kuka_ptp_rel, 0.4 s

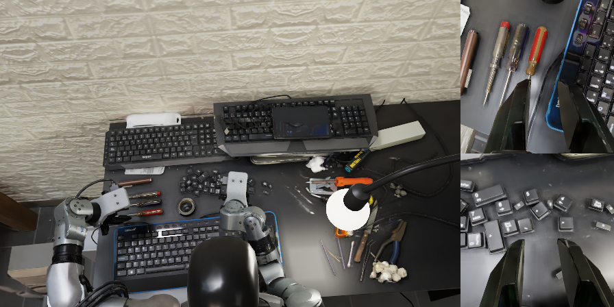R joints -55 14 1 -2 61 70 -85, 344 -24 46, 67 -13 -73, -17 -99 2, 26. L joints -62 99 -53 15 -44 7 -74, 276 276 97, 25 -48 -84, -94 -34 -8, 22. Camera -49 -10 1014, 48 1 -88, -2 -100 -2

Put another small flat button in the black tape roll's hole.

R: PTP_REL {A1 2.59, A2 -3.62, A3 -2.88, A4 -1.87, A5 -5.41, A6 -6.55, A7 1.17}
R: GRIP(27.2)
L: GRIP(21.2)
